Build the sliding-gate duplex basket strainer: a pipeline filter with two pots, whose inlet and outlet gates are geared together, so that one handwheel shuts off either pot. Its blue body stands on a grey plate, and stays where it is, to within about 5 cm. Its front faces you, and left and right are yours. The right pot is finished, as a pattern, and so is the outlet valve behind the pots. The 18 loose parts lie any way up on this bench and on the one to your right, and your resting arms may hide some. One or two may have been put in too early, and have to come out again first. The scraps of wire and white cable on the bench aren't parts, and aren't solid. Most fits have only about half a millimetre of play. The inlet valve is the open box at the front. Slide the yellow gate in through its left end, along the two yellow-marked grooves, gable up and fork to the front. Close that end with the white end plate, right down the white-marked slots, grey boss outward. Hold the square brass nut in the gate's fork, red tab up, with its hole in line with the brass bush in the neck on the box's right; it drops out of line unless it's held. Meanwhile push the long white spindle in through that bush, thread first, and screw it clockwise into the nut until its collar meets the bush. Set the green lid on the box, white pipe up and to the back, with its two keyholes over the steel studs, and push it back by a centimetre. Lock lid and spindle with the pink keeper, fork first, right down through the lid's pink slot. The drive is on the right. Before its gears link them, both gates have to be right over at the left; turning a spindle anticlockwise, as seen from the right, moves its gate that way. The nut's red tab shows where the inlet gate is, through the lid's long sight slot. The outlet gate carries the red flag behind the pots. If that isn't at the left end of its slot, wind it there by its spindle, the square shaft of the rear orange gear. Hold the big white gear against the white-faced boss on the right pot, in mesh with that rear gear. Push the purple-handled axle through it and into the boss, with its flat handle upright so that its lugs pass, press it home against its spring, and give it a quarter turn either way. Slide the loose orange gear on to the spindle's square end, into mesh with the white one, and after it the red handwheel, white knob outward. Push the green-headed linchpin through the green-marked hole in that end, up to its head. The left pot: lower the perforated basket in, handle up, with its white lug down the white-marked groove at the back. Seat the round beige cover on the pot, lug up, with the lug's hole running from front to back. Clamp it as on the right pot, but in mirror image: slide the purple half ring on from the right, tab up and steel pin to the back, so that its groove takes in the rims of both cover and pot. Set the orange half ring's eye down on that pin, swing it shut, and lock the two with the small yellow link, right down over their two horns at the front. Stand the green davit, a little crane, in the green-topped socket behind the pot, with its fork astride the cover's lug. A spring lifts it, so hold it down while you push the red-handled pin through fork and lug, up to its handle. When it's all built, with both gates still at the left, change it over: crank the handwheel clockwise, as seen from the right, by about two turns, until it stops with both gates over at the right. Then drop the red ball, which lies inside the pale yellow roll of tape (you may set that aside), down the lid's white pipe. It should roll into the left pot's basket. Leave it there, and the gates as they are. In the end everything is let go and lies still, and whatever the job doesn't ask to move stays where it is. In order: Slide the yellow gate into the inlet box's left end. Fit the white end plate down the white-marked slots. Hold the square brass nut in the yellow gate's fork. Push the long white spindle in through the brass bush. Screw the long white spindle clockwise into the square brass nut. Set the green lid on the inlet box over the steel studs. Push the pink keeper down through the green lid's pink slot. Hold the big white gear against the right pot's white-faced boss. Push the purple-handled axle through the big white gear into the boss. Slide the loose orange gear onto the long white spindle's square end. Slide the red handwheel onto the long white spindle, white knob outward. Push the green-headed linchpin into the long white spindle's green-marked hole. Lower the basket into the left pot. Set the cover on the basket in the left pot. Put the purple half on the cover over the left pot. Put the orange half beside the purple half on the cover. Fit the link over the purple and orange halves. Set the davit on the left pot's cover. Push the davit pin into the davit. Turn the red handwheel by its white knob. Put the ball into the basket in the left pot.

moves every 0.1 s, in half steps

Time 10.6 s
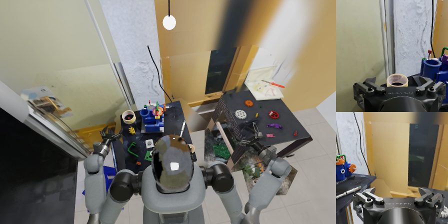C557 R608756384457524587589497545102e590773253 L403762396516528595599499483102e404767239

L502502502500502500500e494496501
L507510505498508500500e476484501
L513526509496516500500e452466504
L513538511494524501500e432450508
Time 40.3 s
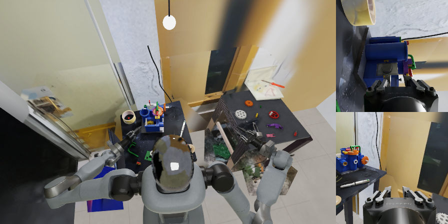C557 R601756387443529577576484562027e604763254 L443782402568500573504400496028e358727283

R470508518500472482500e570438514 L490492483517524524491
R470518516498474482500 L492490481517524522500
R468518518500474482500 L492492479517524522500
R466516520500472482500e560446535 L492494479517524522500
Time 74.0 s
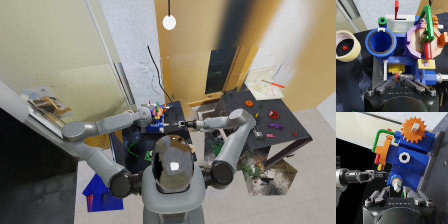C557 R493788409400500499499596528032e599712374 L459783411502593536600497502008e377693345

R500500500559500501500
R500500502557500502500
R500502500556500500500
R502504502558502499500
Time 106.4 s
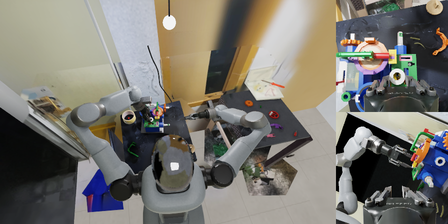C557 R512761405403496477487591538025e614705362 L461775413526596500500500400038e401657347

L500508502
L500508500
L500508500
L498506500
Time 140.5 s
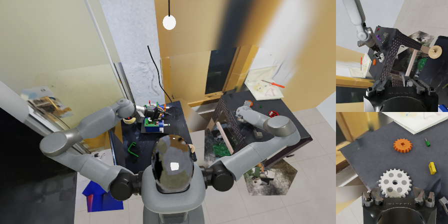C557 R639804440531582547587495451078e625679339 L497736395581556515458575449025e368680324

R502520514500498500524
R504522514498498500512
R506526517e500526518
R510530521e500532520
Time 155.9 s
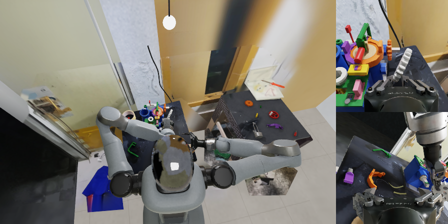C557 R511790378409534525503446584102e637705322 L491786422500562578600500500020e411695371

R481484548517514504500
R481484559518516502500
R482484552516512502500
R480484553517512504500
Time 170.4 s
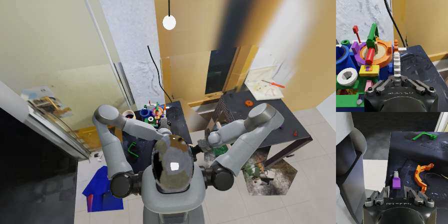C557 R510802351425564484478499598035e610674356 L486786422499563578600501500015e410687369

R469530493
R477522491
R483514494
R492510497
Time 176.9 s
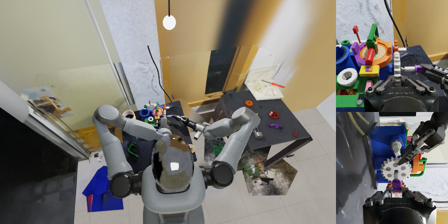C557 R500787430413501550500400502022e601705372 L486786422499563578600501500015e410687369

R490496499
R490500501
R492500501e485496510
R490500499e483496510
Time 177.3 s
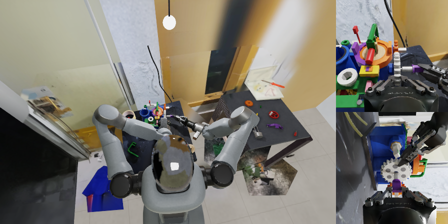C557 R499787430413502550500400503022e600705373 L486786422499563578600501500015e410687369

R488498499
R490498501
R494498501
R492498501
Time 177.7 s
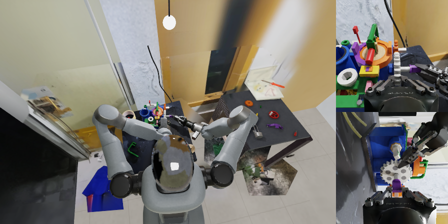C557 R497787430413502550499400503022e598704374 L486786423499563578600501500015e410687369

R490498501
R486498500e481498510
R490498499e481496510
R492500499
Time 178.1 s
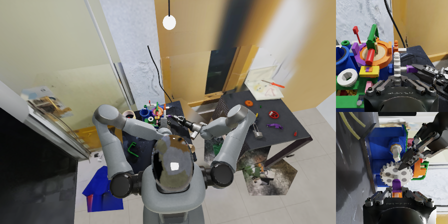C557 R495787430413502550499400503022e596704376 L486786423499563578600501500015e410687369

R492498499
R488498499
R492500499
R492500499
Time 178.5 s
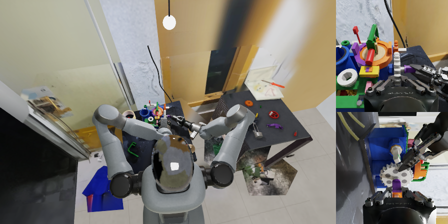C557 R494787430413502550499400503022e595704376 L486786423499563578600501500015e410687369

R494498501
R492498499
R492498499e483496508
R494498499e485496508
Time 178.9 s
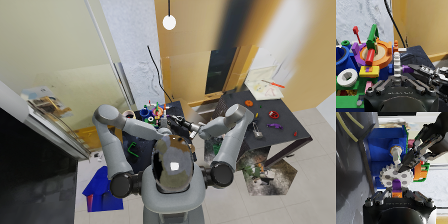C557 R492787430414502550500400503022e593704377 L486786423499563578600501500015e410687369

hold
hold
hold
L500500500500500500514
L500500500500500500511
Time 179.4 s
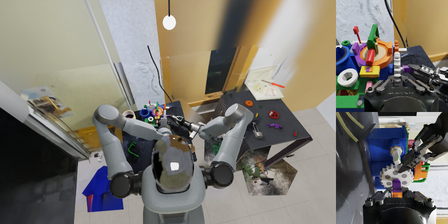C557 R492787430414502550499400503022e593703377 L485786423498563578600501501020e410687369

L500500500500500500508
L504500500
L504500500
L504500498
L506500497
R498500500 L506500497
R496502500 L506500497
R494502501 L506500497
R492502501 L506500497
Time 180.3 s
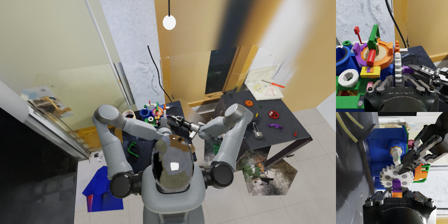C557 R492787430413502550499400503022e592704377 L485786423498563578600502501024e410687369

R490502501 L504500498
R490502501
R494502501
R496500500
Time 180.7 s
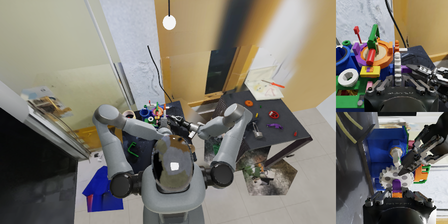C557 R491787430413502550499400503022e592704378 L485786423498563578600502501024e410687369

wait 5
R498502500486500500490
R496502500470500501490
R496500500466500500490
R498500498466500498490
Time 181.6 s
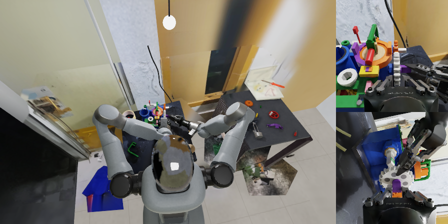C557 R490788430414512549500403523022e593698376 L486786423499563578600501501024e410687369

R500500498466498498490
R500500498466498500490
R500500498466500500490
R500500498466500500490
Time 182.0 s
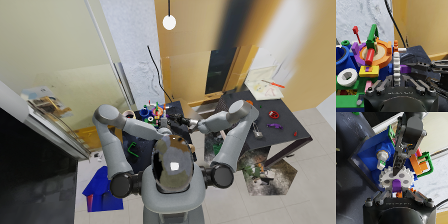C557 R490788430414524544500412548022e594691374 L486786423499563578600501501024e410687369

R500500498466498500490
R500500498466498500490
R500500500466498498490
R500500500466498498490
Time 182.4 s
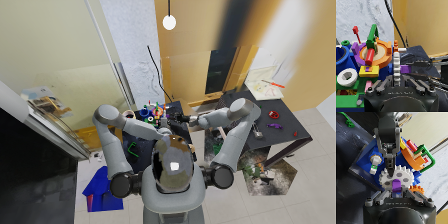C557 R490788430414535536500428569022e594685373 L486786423499563578600501501024e410687369

R500500500466498500490
R500500500466500500490e511498493
R500500500466498500490e519506492
R500500500466498500490
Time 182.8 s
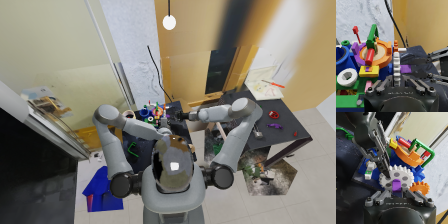C557 R490789430414543526500449586022e595684372 L486786423499563578600501501024e410687369

R500500500466500500490
R500500500466500500490e512516499
R500500500468498500490e516526498
R500500500466500502490
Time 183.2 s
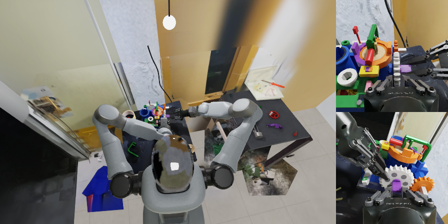C557 R490789429414549514500473596022e596686372 L486786423499563578600501501024e410687369

R500502500464500500490
R500502500466498500490
R498502500466498500490
R500502500466500500490
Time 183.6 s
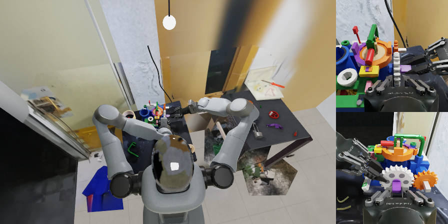C557 R490789429414551501500499600022e594689374 L486786423499563578600501501024e410687369

R500502500480500500490e497522506
Re504514502
hold
hold
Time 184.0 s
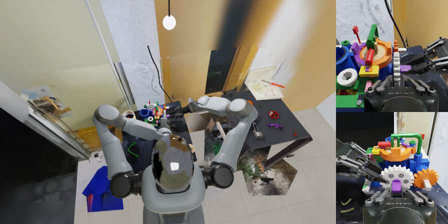C557 R490789429414551498500504600022e594691375 L486786423499563578600501501024e410687369

hold
R500502500500500502514
R500502500500500502510
R500502500500500500507
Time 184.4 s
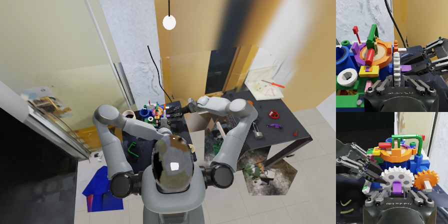C557 R490789429413550497499504600030e594692375 L486786423499563578600501501024e410687369

R504504502
R504504502
R506504501
R516496502
R527490503
R547476505
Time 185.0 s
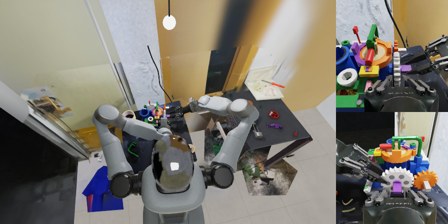C557 R492787429413550497499504600031e595690374 L486786423499563578600501501024e410687369

R561466505
R567460508
R545476505
R550494510507496487540
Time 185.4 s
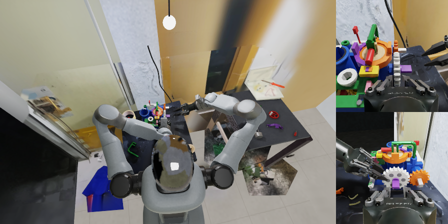C557 R502781429414552497498503600036e601686369 L486786423499563578600501501024e410687369

R566504511513488474540
R550496518510492483540
R550498516508494483522
R568506514511490477510
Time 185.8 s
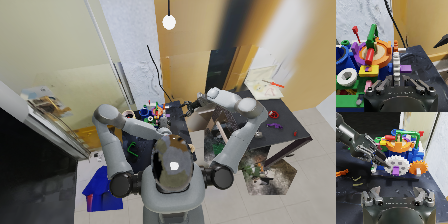C557 R513781431423564495490496599081e600681367 L486786423499563578600501501024e410687369

R563500521512492481500 Le504490500
R563500521512492483500 Le504490500
R573506518512492481500
R575504522512492479500
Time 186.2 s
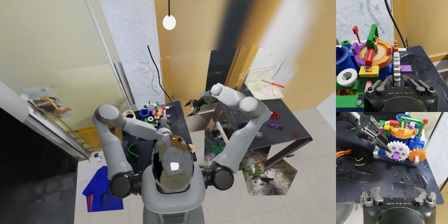C557 R526781434433575496482489598082e600676366 L486786423499563578600501501024e411686369

R577504519510492481500
R575504520510492481500e509494491
R579508521512492481500
R550502516507496489500
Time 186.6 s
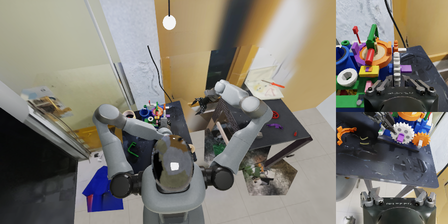C557 R539782438444583498473484595082e601674364 L486786423499563578600501501024e411686369

R552502514507498489500
R568508516508494483500
R579508519510492483500
R554504514507496489500
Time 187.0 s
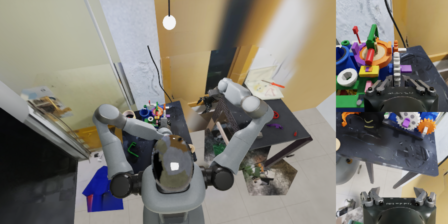C557 R551784440453588500466482592082e601673363 L486786423499563578600501501024e411686369

R554504514507498489500
R568508516508494485500
R579508519510494483500
R554506514507498489500
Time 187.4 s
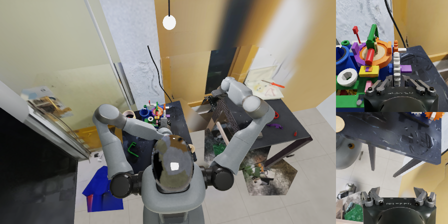C557 R561785443461592503460480589082e601672362 L486786423499563578600501501024e411686369

R554506512507498489500 L499494494
R568510516508494485500 L500488486
R579508519510494483500e517508492 L500484482
R554506512507498489500e519512492 L501488488
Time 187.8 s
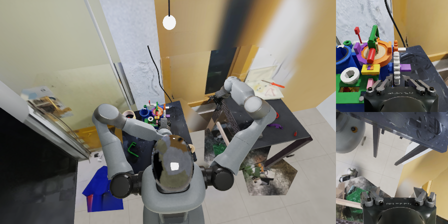C557 R574786446471596507453479586082e603672361 L486784420499563578600501500024e411684368

R550506510505498491500 L500484484
R566512515507494487500 L501476474
R580514517508494483500 L504470467
R555510508505498489500 L501482478e503474494
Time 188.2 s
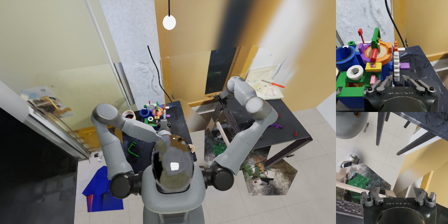C557 R585787449479597511447479582082e604672361 L486780416498563578600502501024e411682367

R551510508507496489500e517510492 L495474470e496466486
R568512514508494485500e519512490 L485462459
R574514514508494485500 L484454449
R549510508505496491500 L492470467
